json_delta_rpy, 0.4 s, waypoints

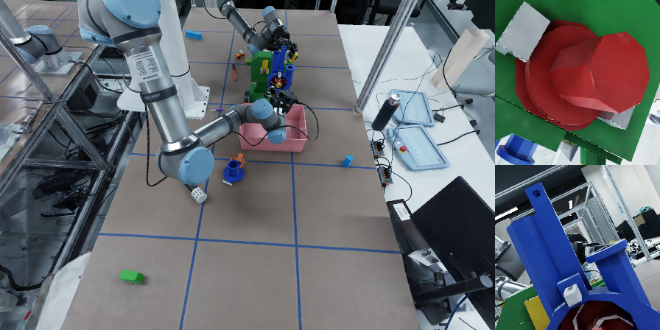R 512 -120 221, 3 100 1, 90 -2 -44, 46. L 585 67 272, 42 -87 -25, 76 49 -43, 31. Camera 420 -1132 1012, -3 57 -82, 100 5 0

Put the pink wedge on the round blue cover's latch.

{"right": {"position": {"x": -0.1, "y": 0.1, "z": -0.1}, "grip": 0.51}, "left": {"position": {"x": -6.2, "y": 14.9, "z": 16.3}, "grip": 0.51}}
